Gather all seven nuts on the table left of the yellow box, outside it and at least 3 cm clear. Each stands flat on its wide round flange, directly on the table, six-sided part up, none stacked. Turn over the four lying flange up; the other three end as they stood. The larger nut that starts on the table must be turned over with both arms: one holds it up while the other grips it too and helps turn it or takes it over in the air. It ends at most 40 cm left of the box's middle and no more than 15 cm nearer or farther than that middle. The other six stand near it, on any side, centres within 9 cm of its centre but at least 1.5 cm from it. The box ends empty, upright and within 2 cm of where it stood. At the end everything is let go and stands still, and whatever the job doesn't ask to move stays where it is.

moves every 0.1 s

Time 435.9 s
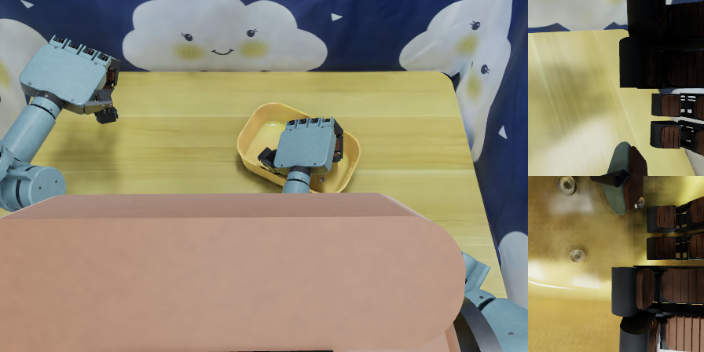C564 R524708366533595500445519419018e552654272 L425669372485599502490496599021e406577315

R500503500500500500494
hold
R500501500
R500502500
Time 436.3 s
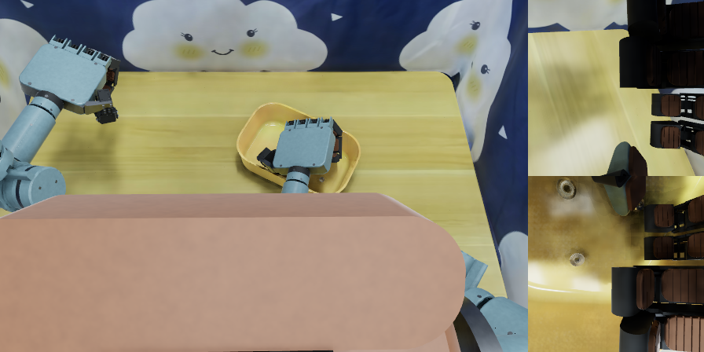C564 R524709366532595500445519419013e551653272 L425669372485599502490496599021e406577315

hold
hold
hold
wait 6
R500502500500500501495
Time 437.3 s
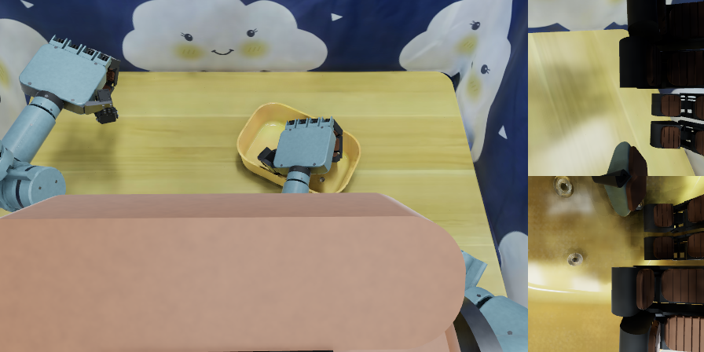C564 R524709366532595500445519419013e551653272 L425669372485599502490496599021e406577315

R500503500500500500495
hold
hold
R500498500
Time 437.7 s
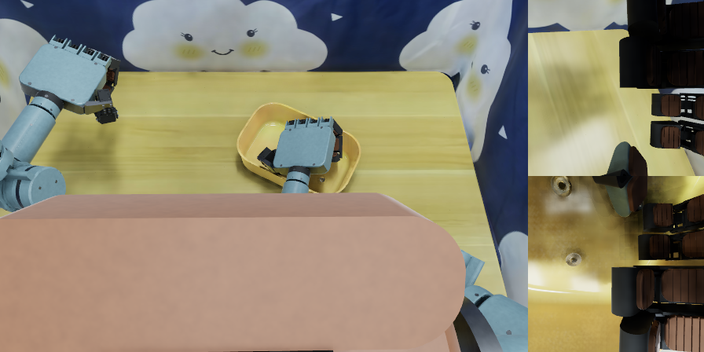C564 R524709366533594501445520419008e550653273 L425669372485599502490496599021e406577315

R500496500
R501497500
R500497500
hold
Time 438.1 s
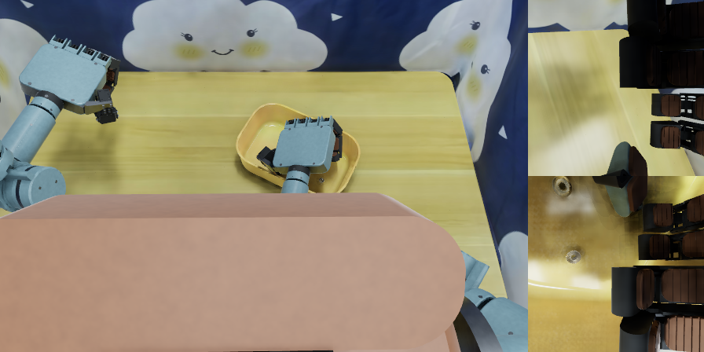C564 R524708366532595500445519419008e551654272 L425669372485599502490496599021e406577315

hold
hold
hold
R500499500
R500498500
